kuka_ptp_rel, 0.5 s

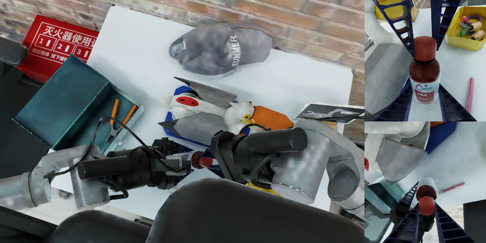R joints -46 -45 49 -129 -65 77 28, 238 6 146, 3 45 -90, -65 -68 -35, 28. L joints 3 54 -44 -129 27 26 109, 239 44 77, 41 -71 -57, -91 -35 -22, 45. Camera 128 35 872, 25 8 -97, 29 -96 0

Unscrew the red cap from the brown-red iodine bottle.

R: PTP_REL {A1 -5.02, A2 -2.53, A3 -0.12, A4 -1.68, A5 -5.09, A6 1.53, A7 -19.94}
R: GRIP(0.0)
L: PTP_REL {A1 0.06, A2 -0.12, A3 -0.01, A4 0.04, A5 -0.05, A6 -0.05, A7 0.00}
L: GRIP(0.2)
